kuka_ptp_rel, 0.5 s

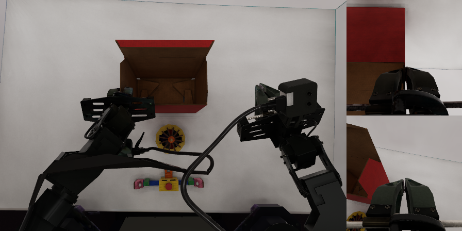R joints 17 -24 33 -11 31 13, 380 -191 339, 75 16 -64, 20 -98 -1, 0. L joints -34 0 19 26 47 129, 399 103 243, 53 1 -85, -1 100 1, 3. Camera 298 -4 854, 7 -1 -100, -1 -100 1

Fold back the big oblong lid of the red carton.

R: PTP_REL {A1 0.16, A2 -0.33, A3 0.10, A4 0.47, A5 0.15, A6 0.02}
L: PTP_REL {A1 -0.04, A2 0.80, A3 0.94, A4 0.79, A5 -1.52, A6 -1.14}
L: GRIP(0.0)
